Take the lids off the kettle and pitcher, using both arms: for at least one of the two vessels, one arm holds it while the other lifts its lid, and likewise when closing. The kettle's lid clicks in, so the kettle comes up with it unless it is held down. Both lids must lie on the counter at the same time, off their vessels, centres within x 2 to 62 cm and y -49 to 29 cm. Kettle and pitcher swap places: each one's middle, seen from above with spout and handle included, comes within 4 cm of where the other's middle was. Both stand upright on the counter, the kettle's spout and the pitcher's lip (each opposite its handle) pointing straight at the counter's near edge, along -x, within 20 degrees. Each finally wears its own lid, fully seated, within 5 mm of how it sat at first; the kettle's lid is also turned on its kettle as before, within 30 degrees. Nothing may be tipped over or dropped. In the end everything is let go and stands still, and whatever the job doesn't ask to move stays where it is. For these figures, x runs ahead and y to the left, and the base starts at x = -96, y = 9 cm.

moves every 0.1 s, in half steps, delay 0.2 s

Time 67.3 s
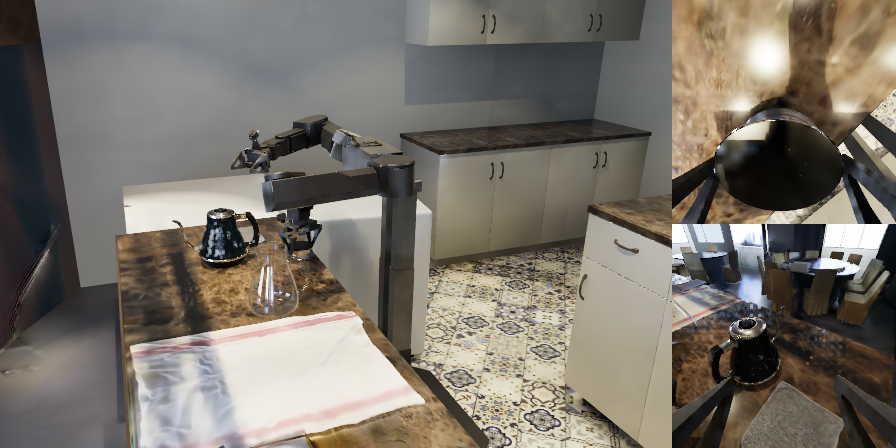C520 R416638768452523415413499549066e479611873 L471694725502600499564500577099e460613661

R502554475505478498500 L460428492502498507500
R504552476504480495500 L451440489501498504500
R505548474503478499500 L436446488
R506556470503476497500e447510471 L418438486501492509500
R500540481503486497500e464514481 L438454489501492509500
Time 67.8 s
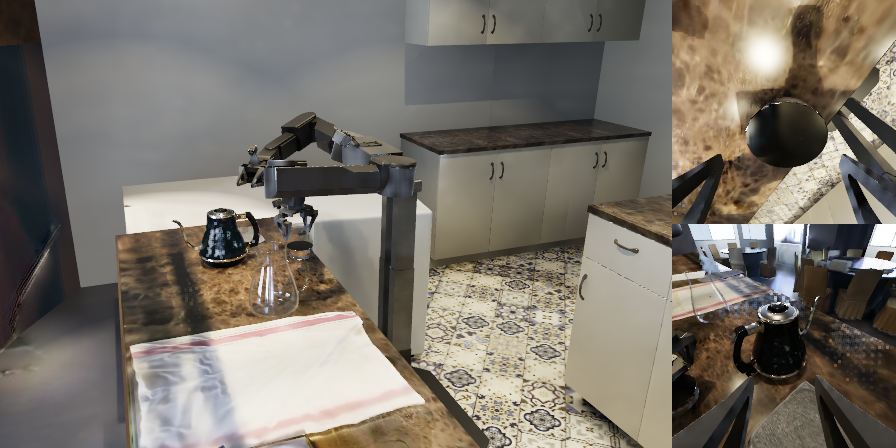C520 R419650760473524407404499528053e468609867 L464681725503600499567499574099e463603657

R498534482503488499500 L442456490500494506460
R503526473501480503500 L440452490499498504460
R507540462500474500500 L420438487502494507460
R502534475503484499500 L438450489502494507478
R499536478504486499500 L439454487502494507495
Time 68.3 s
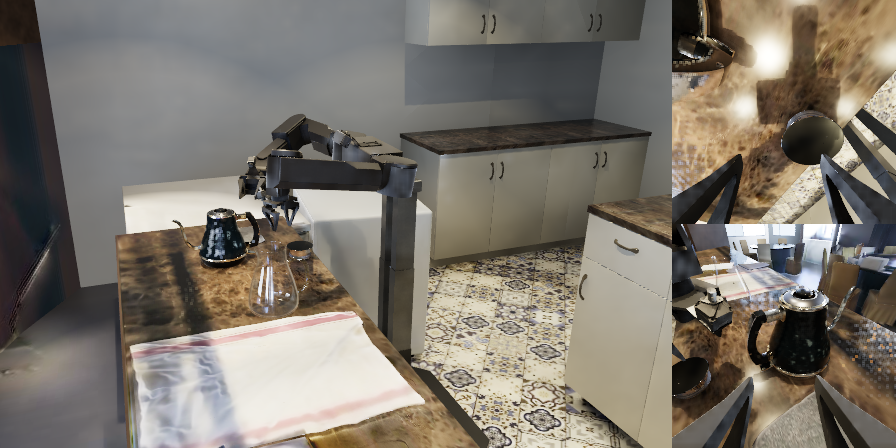C520 R422659754491524403400499509053e458611861 L451672723503600499566499575050e466595655

R507538475503480499500 L438450489e516450508
R510552465503476497500 L421438485500494506500e519440511
R504538476503484499500e464520470 L436448482497492509500
R503536478503486497500e468520472 L443458488498494506500
R506530470500480500500 L445456489
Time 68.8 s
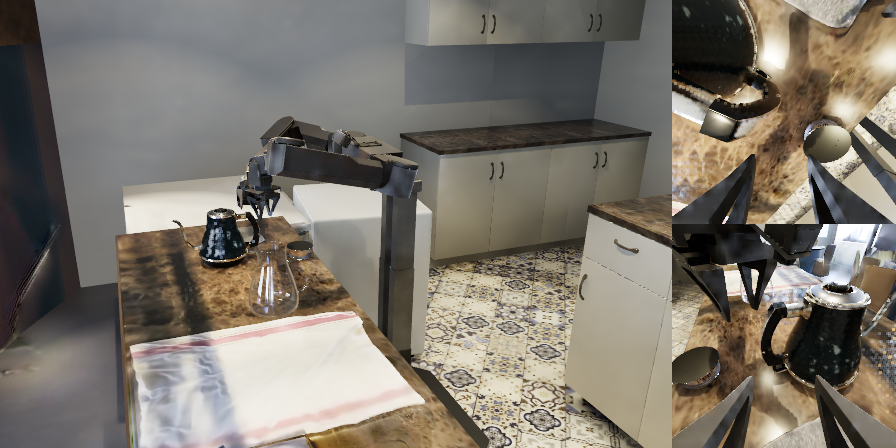C520 R425667747507525404400500493053e447613852 L437663721500600500563500577044e469588656

R506534458502476501500 L424444488500494506500e510454525
R502526469502484501500 L443452495499496508500e512452527
R502520477502488501500 L444450491495496509500
R501516479500488500500 L443452495
R504518470500486500500 L429446492
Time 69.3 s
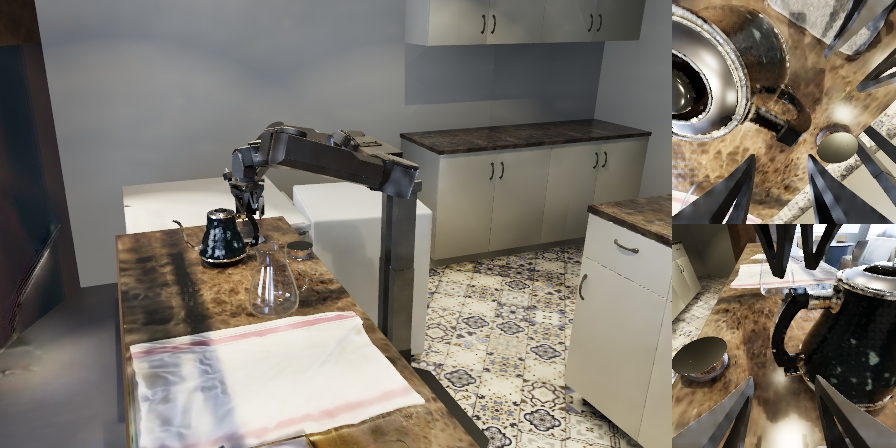C520 R427672741521526406402500478053e439616844 L427656719502600500564499577044e469583659

R504516476502490501500 L445454493500496506500
R500508489 L449456495500496506500e505468529
R496504499 L455458497e505466534
L450458493495498507500
L460464494498498506500
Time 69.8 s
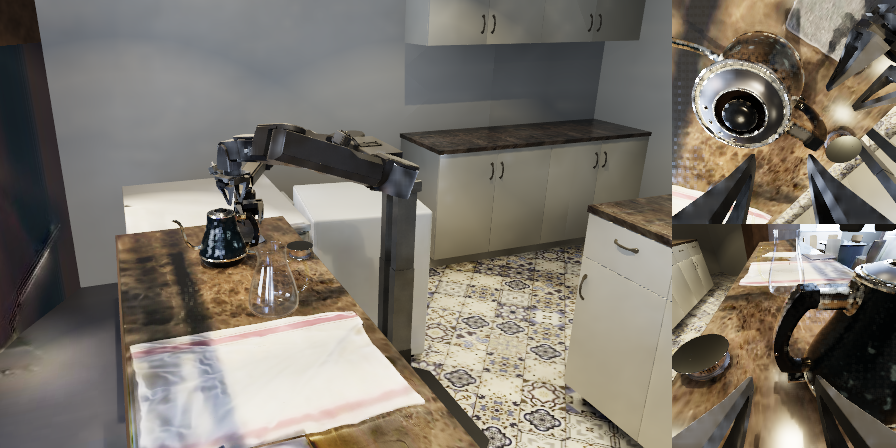C520 R428675737527526407404500472053e436617839 L414649717502600500563499577044e469581663

L470472494
L481478500
L485490501e502484520
L487496502e500486519
L486496497
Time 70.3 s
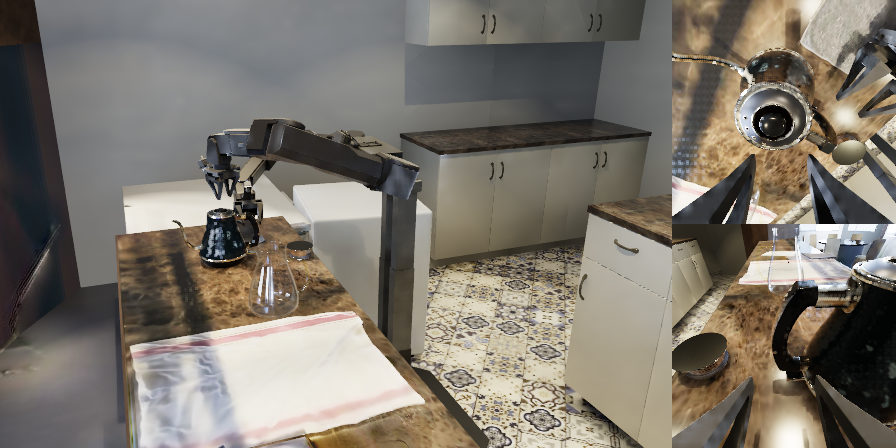C520 R428675737527526408404500472053e436617839 L409647716501600500563499578044e468580667

L485490501
L485494501
L487498502
L490496503
L497498503
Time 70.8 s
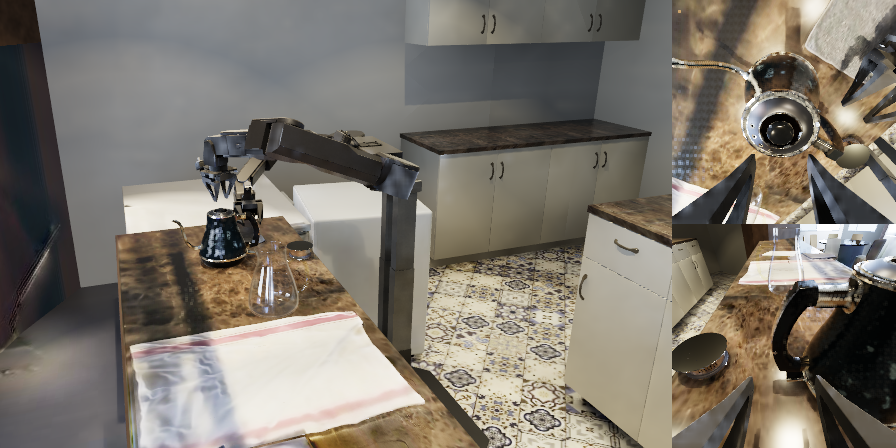C520 R428675737528526408404500472053e436618839 L406647716500600500562500578044e467580669

hold
hold
hold
hold
hold
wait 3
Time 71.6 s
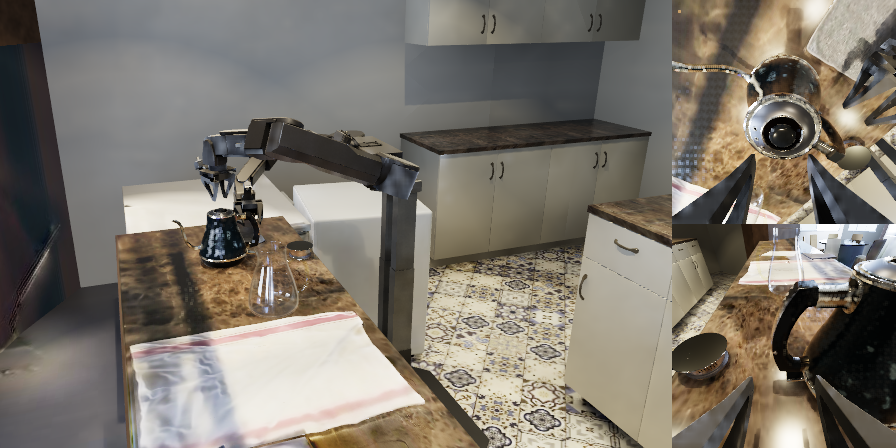C520 R428675737528526408404500472053e435618838 L406647716499600499563501578044e467580670

hold
R508502484 L502516501
R514506467 L503534499
R527508452499496497500 L507546498
R532504450498494495500 L511544500
R526500467499494497500 L512528502
R520500473 L508516501
R515500476 L506514500
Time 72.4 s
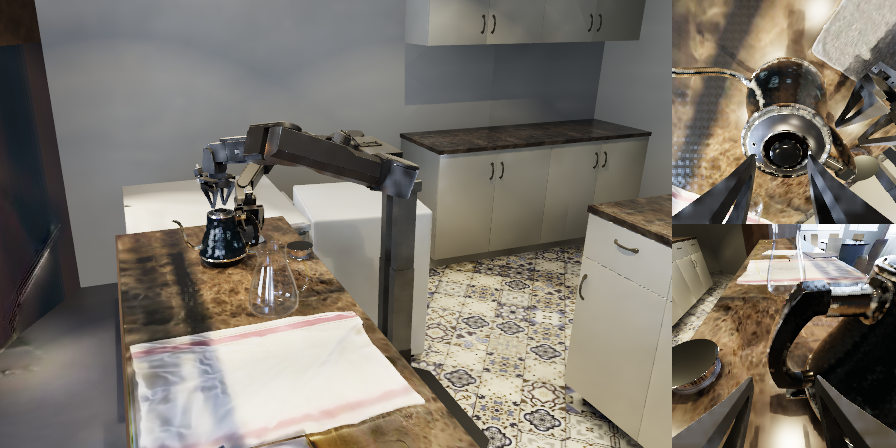C520 R430678728529526408405500470053e432620833 L405654715498600499562502578044e465583670

R520502473 L506516500
R519498481 L508514501
R515496486 L508510501
R511496487 L508508501
R514498484e496514494 L506510500
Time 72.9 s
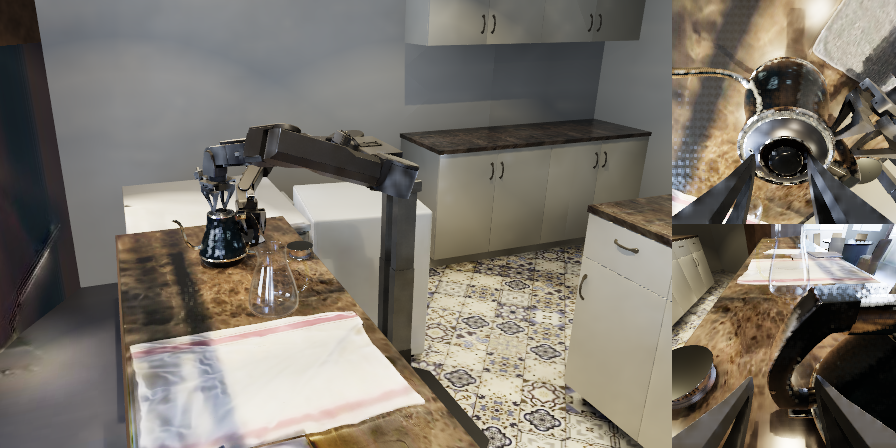C520 R432679724528527408405499470053e430622829 L405656715498600499562502578044e465584670

R517498483e496514492 L506510500
R514498486 L506510500
R512496491 L506508500
R510494495 L504506499
R507494498 L504506501
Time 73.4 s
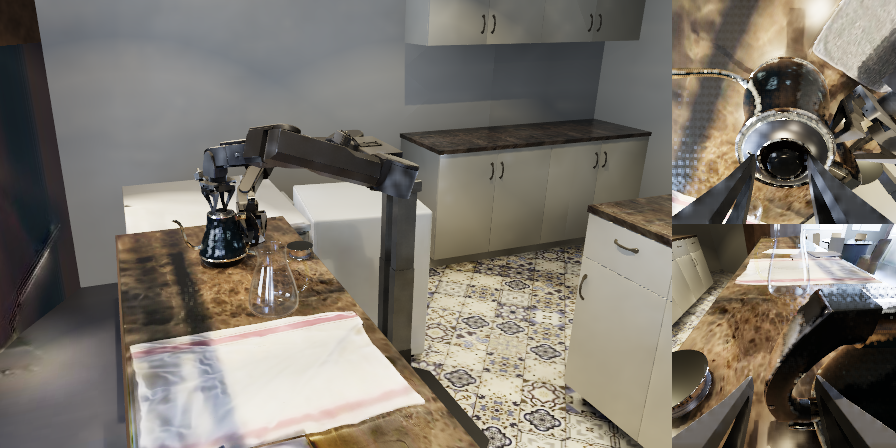C520 R433680721529527408405499470053e429623828 L405656715498600499562502578044e465584670

R509494499 L504508501
R507496498 L504506501
R504496499 L504504501
R500498500501500498460 L504504501501500498460
R500498500501500498460 L502504501501500498460
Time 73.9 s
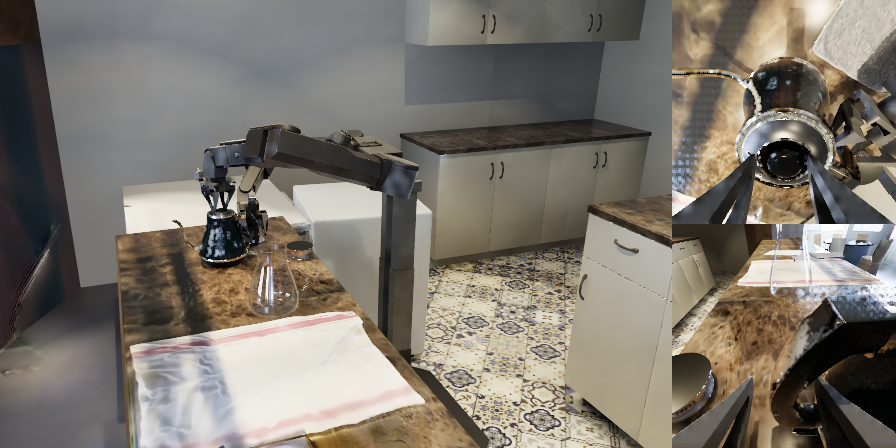C520 R434679721529526408405500470053e429624827 L405656715498600499562502578044e465584670

R500498500500500500460 L501504498501498498470
R500500500500500500480 L501504498501498498472
R502500501500500500481 L501504498501498498472
R502500501500500500481 L501504498501500498472
R502500501500498500481 L501504498
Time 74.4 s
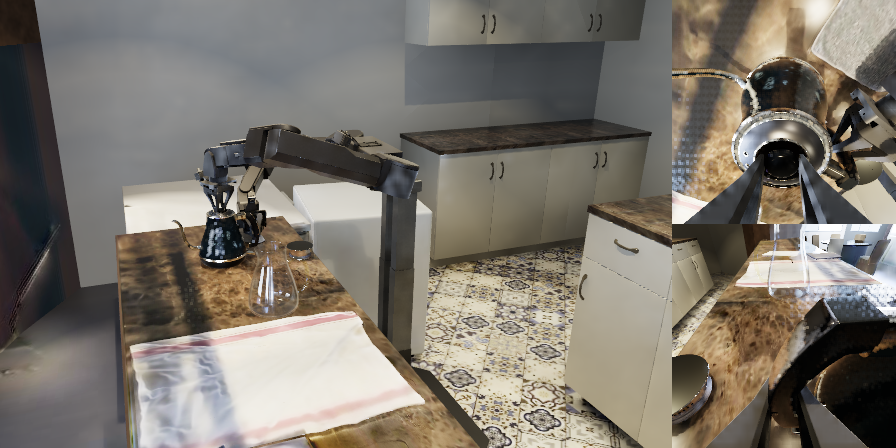C520 R433679720529526408404500470019e429624827 L405656716498600499562502578029e465584669

L501504498
L501504498
L501504498
L501504498
L501504498
L501504498
L501504498
L501504498
L501490498
L501474498
L499462497
R497498501 L496448499
R493498502 L496436499501506503490
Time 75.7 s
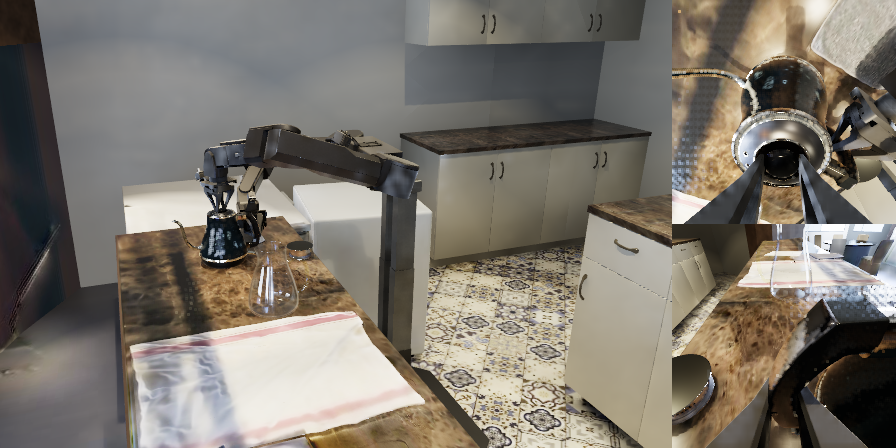C520 R435679720531526408405501468019e429624827 L406656715501600498563501578029e465584669

R493500502 L494418500502516505490
R489500502 L500408500503526510490
R486502504 L505402498505534510490
R489504502 L519414488505536510490
R493500502 L528456476502534507490e535456474
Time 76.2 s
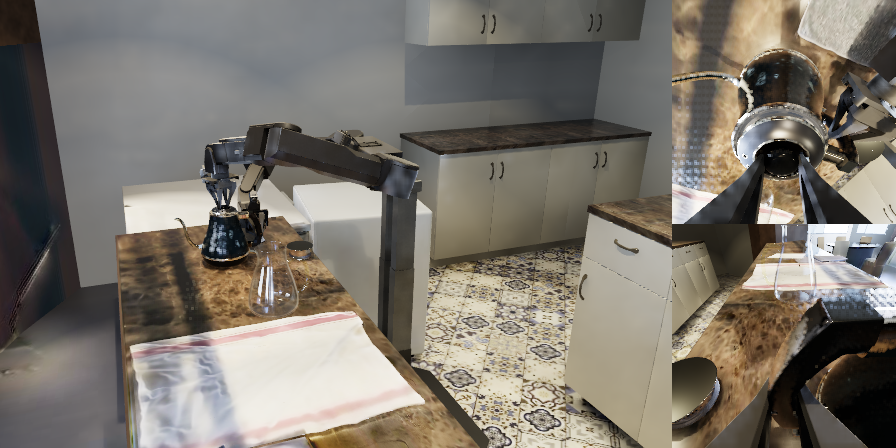C520 R435679720531526409405501468019e429624827 L409648716503600498577499564029e467581668

L547492470501536503490e534462470
L554500466497536503490
L559508466499536504490
L561516466499532502490
L543508479499522502490e525478477
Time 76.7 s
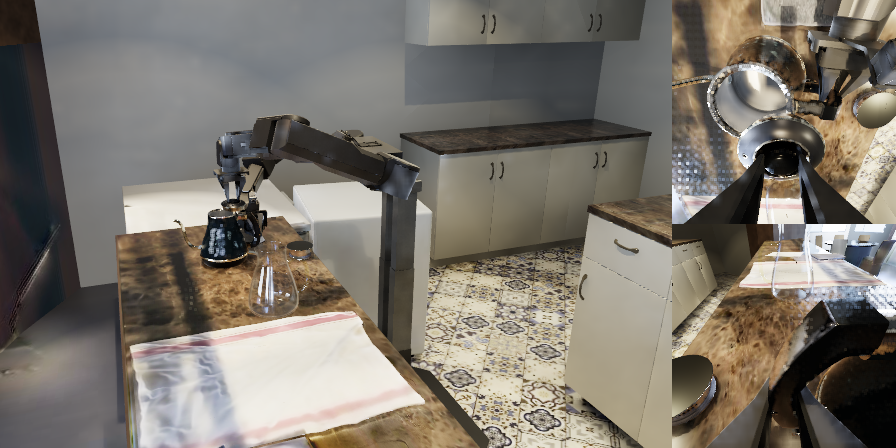C520 R434679720530526408405501469019e429624827 L420649711500600499594500535029e472576661

L545512482500524500490e522482478
L549512470497530503490
L540500478501520503490
L540504476501520503490
L546516478501530503490
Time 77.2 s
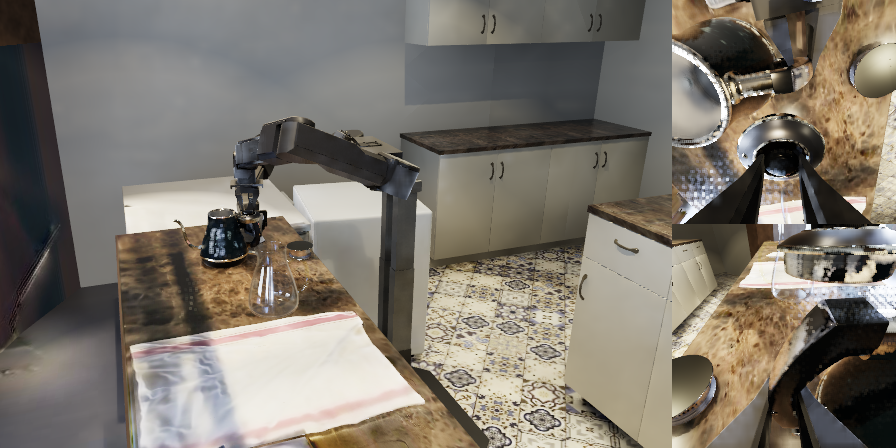C520 R434679720531526408405501469019e429624827 L432656705500600498600500510029e476577652

L544510484502522501490
L543516481503522499490
L549520481502532501490
L541514485504522499490
L544516484504522499490e515528457
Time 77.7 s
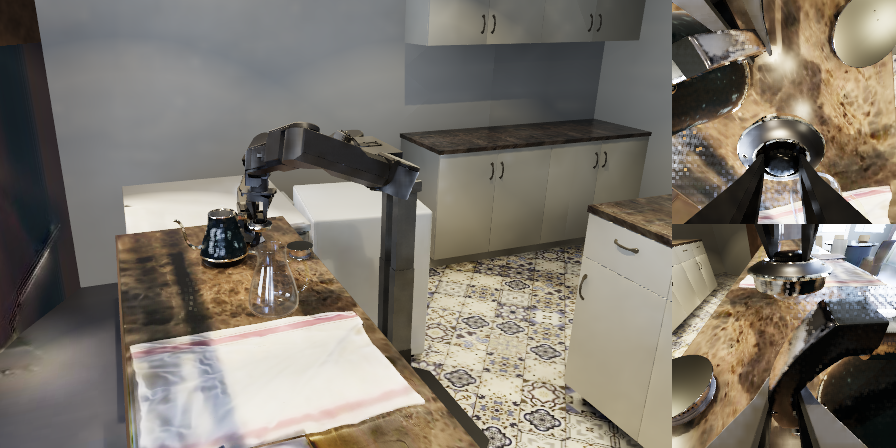C520 R434679720531526408405501469019e429624827 L443663700500600497599500485029e480581644

L546518482501530503490e518532455
L544514488504520499490
L545516486504522499490
L545516482503532503490
L541514485503522499490
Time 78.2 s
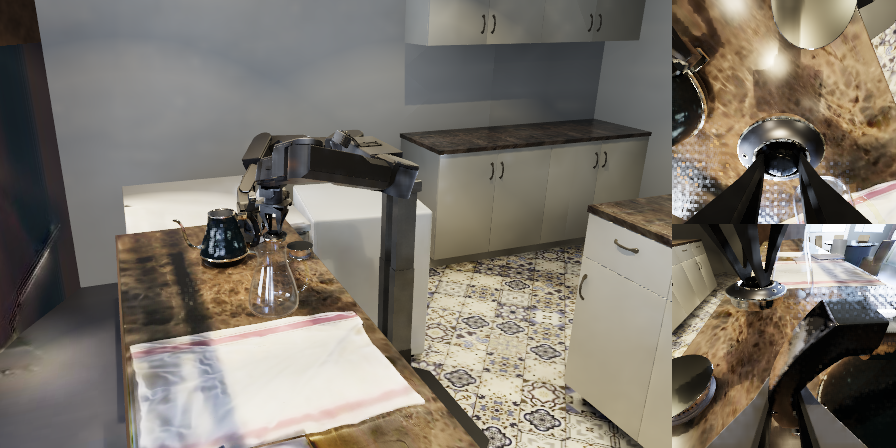C520 R434679720530526408405501469019e429624827 L454670695499600497593500462029e482588636

L543516486503522499490
L545518482501530503490
L541514485504520499490
L543516486504520499490
L545518482503530503490
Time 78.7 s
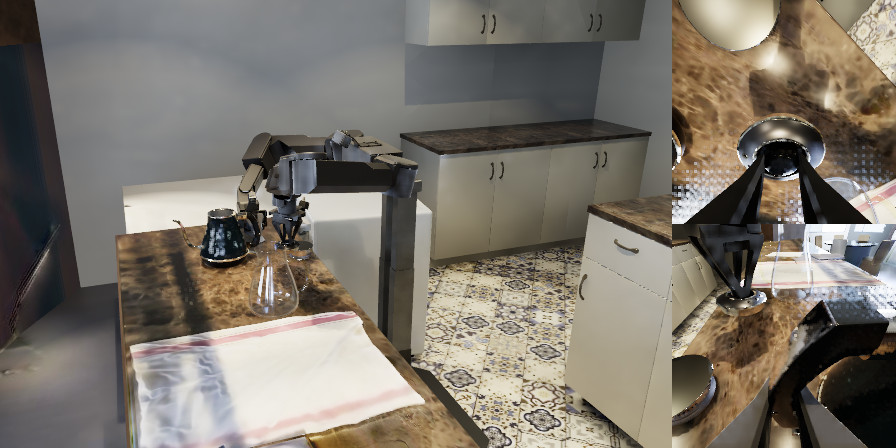C520 R434679720530526408405501469019e429624827 L464677691501600498583498444029e485595630

L543516486503522499490
L545518486503522499490
L543520481501530504490
L541518487504520499490
L537520490503520499490
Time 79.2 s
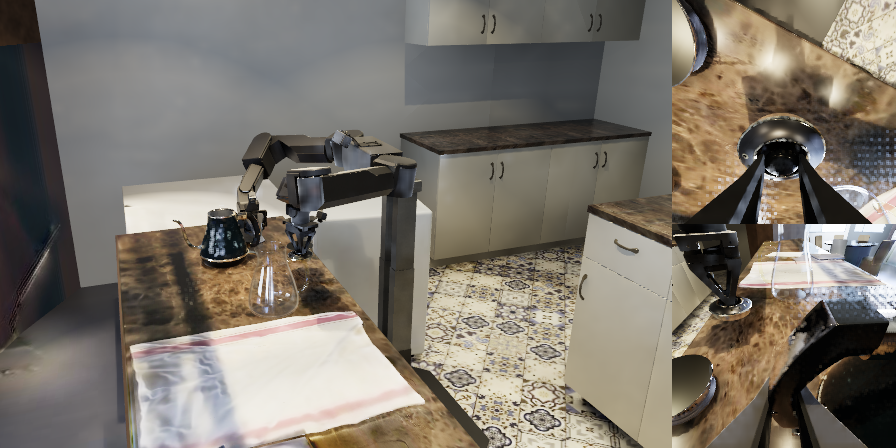C520 R434679720530526408405501469019e429624827 L474683687498600497566499425029e488604624

L524520487501524503490
L531522490503522499490
L520520492504516501490
L508516496503514503490
L505514498502508501490e504512495
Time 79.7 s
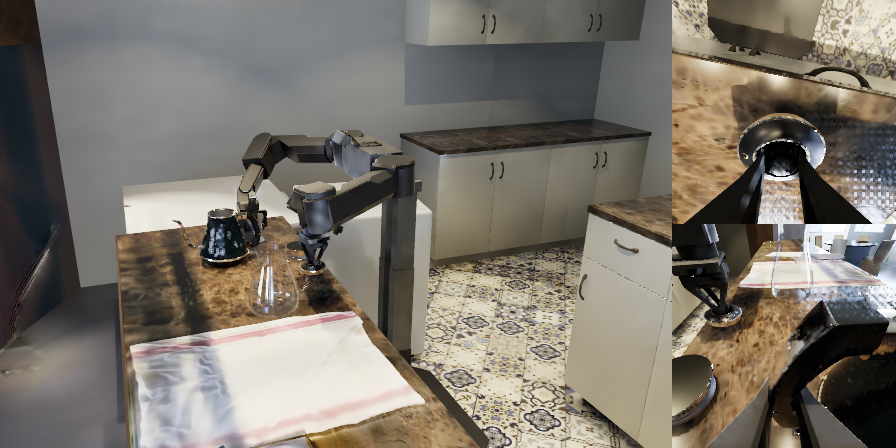C520 R434679720530526408405501469019e429624827 L482691684499600498549498413029e491615620

L501510496502506501490e503498499
L500504494499506502490
L498502495
L495506496
L497510497
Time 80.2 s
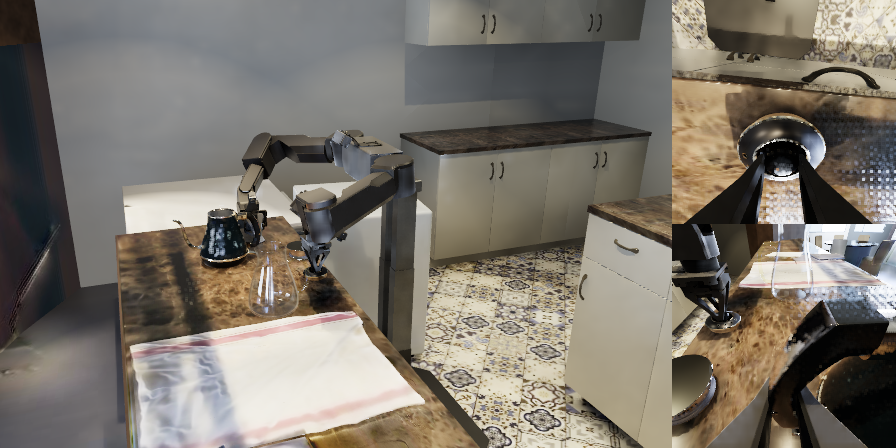C520 R434679720530526408405501469019e429624827 L483695684499600499543500410029e491619619

L497512497e494486504
L499510496e494480504
L501508490
L502508488
L502506488
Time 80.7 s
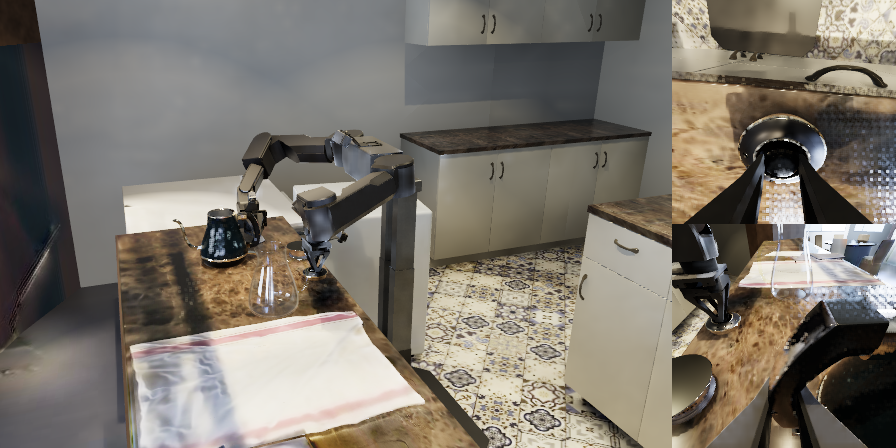C520 R434679720530526408405501469019e429623827 L483695685497600501542502409029e491618619

L501506490
L501506490
L501506490
L501506490
L502508488497498497514
L501506490497498497508
L501506490496498499506
L503508491
L504508489
L504508489495498496500
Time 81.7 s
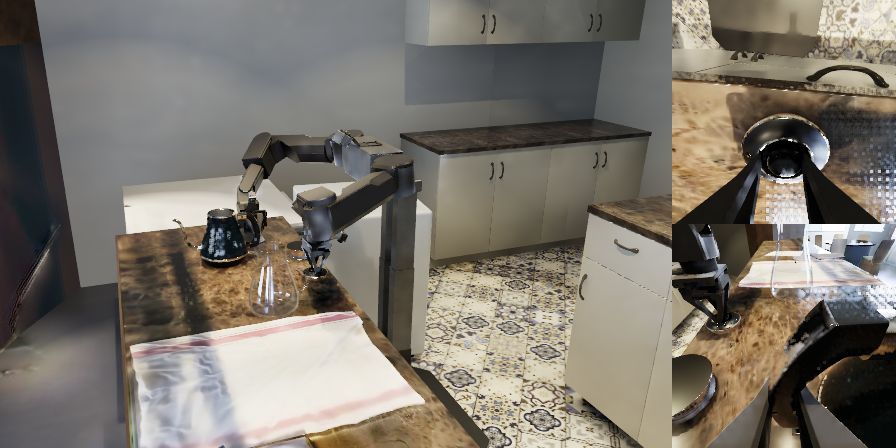C520 R434679720530526408405501469019e429623827 L483695685497600501542503409035e491618620

L504484489495498496500
L504460489
L486424478
L465396473497502508500
L451392453500500513500e567420473
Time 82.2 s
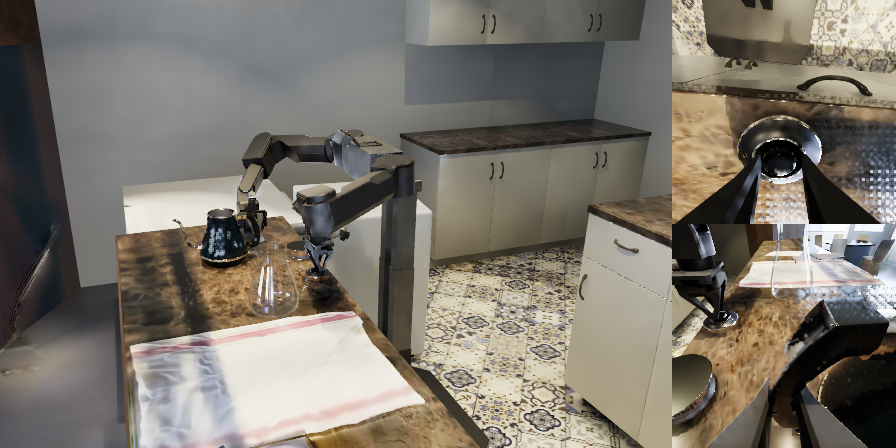C520 R434679720530526408405501469019e429623827 L486688683504600499541497409035e495611618

L447400435500496511500e587442463
L441406420500494511540
L437412419502496511540
L459412418502498505540e601376504
L468420404495498502533e596374517
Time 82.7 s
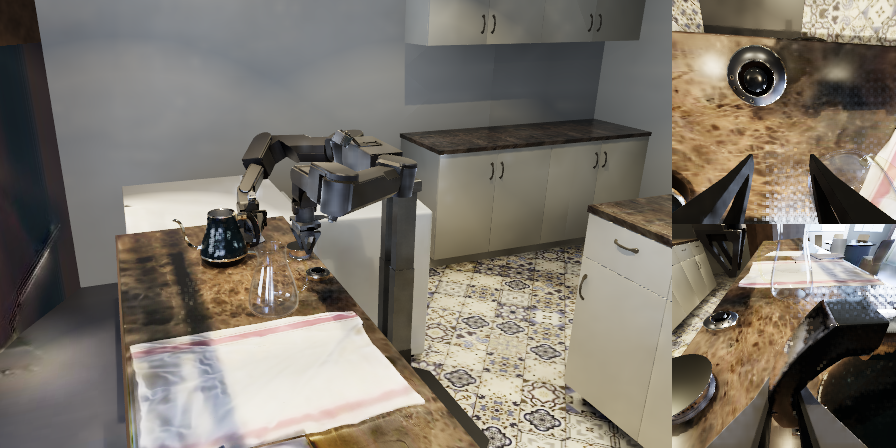C520 R434679720530526408405501469019e429623827 L473669669500600501539501408067e508596615

L452422390490494503522
L445422402499490504509
L443422395498488506500
L438416398499490508500e547492493
L448432414501488509500e534508489
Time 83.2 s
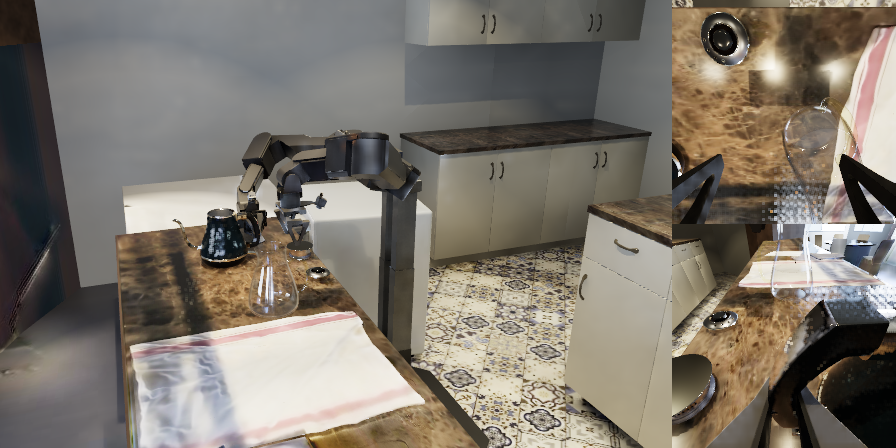C520 R434679720530526408405501469019e429623827 L466654649503600499533498406099e524578617

L459452441507488511500
L473466457502492507500
L476468460500494506500
L480472466501494504500
L484474473500494506500
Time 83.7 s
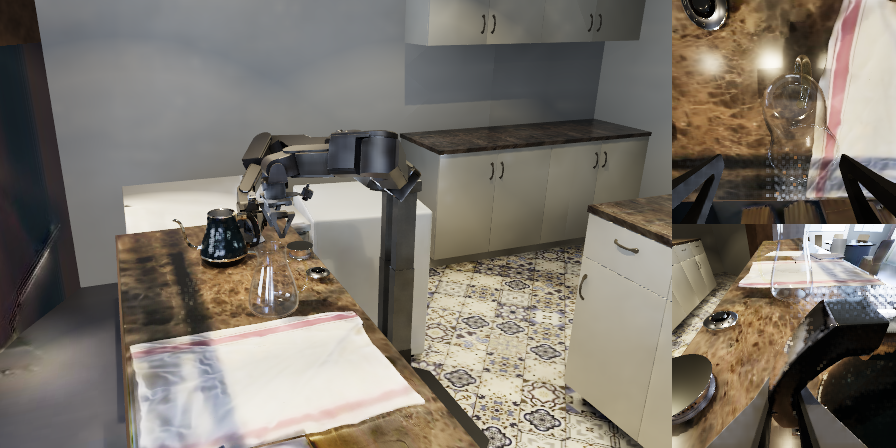C520 R434679720530526408405501469019e429623827 L458645637502600499535498406099e528577616

L486480478499494508500e509510493
L488488481500496506500e507514492
L487494483504496506500
L488502479503496503500
L488498479501494504500
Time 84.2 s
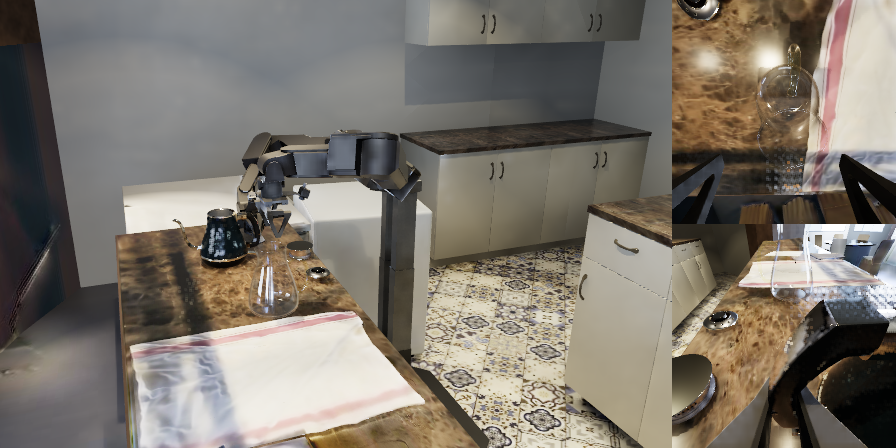C520 R434679720530526408405501469019e429623827 L457645633501600498535498406099e528578615

L490498480501494504500
L493494485501496504500
L494492487502496505500
L494490487502494505500
L494492487502494505500
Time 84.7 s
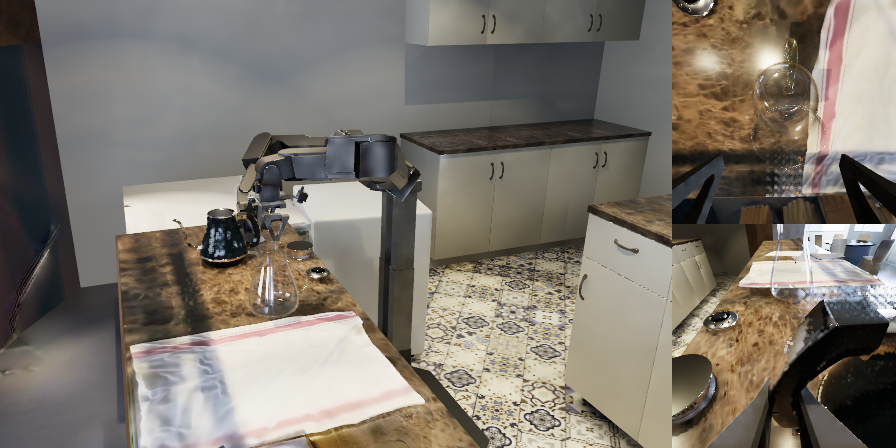C520 R434679720530526408405501469019e429623827 L456646632501600498535498406099e528579615

L496492488501494504500
L496492488501494504500
L496492492
L498492495
L499494497
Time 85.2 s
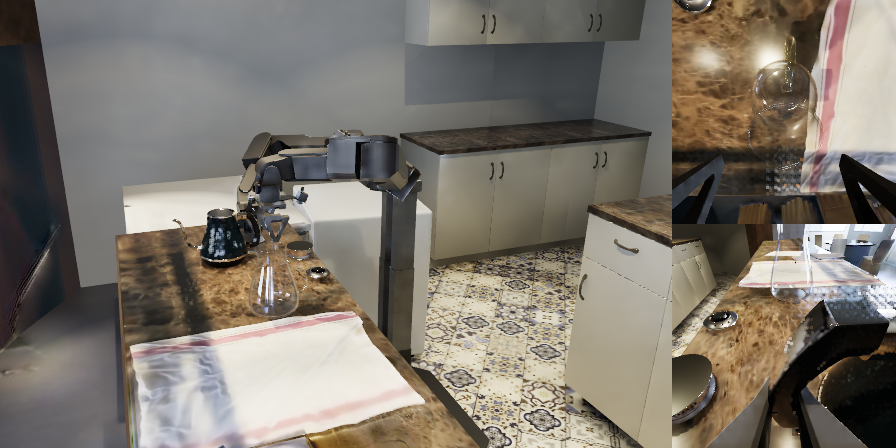C520 R434679720530526408405501469019e429623827 L455645630500600498537498407099e528579615

L498494499
L498496499
L497496501
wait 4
L504520501
L508540503
L513554507
L516564510502504494500
L515546512502504494500e494532487
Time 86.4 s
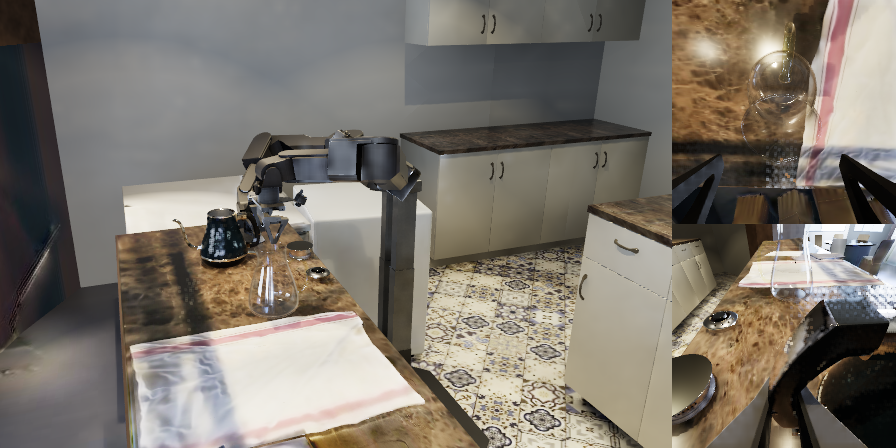C520 R434679720530526408405501469019e429623827 L454650629496600497539499408099e528582613

L512538508502504494500e496532486
L507536509
L508538507
L509528510
L509526510
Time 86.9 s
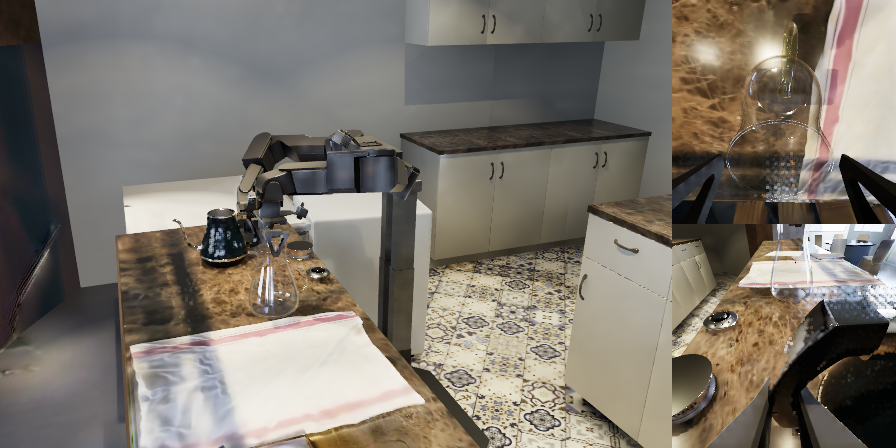C520 R434679720530526408405501469019e429623827 L455657629498600498538499408099e526587611

L507524509
L510528508
L510526508e499524491
L510526508e499524491
L511522510
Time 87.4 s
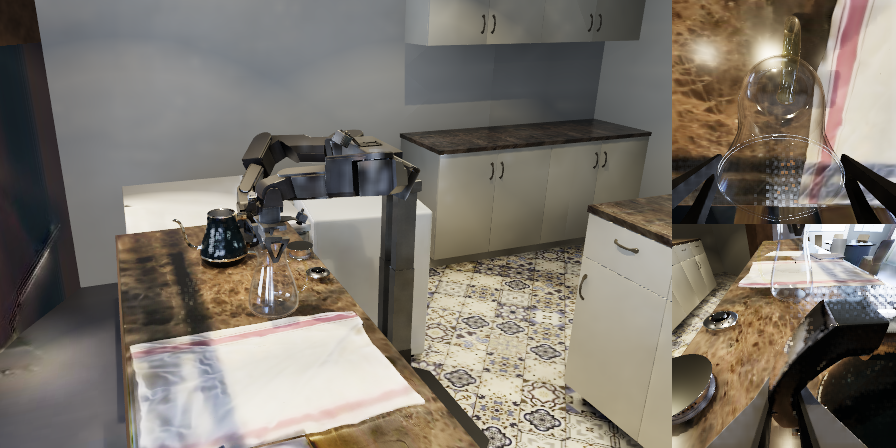C520 R434679720530526408405501469019e429623827 L454660629498600497538498408099e526588611

L509514510501502496460
L507510509501502498460
L507510509501502498460
L508510507501502496460
L507510509503504497460
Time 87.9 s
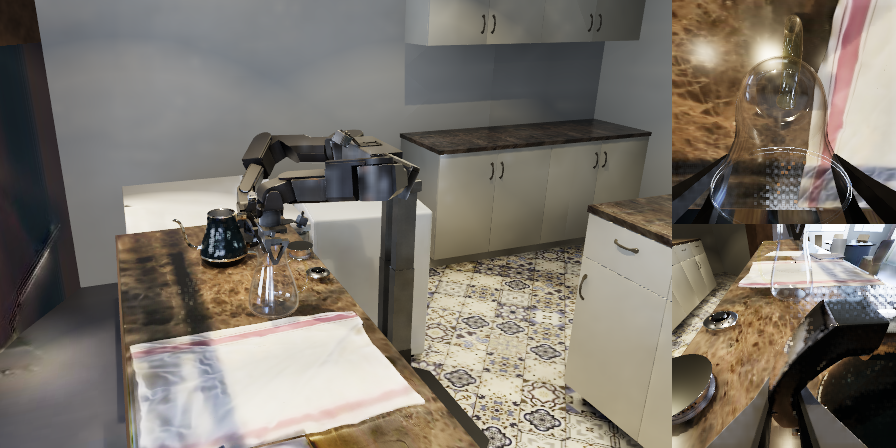C520 R434679720530526408405501469019e429623827 L455662629498600497539499408085e525591610

L508510507501502496460
L506510506
L506510506
L506510506
L506510506
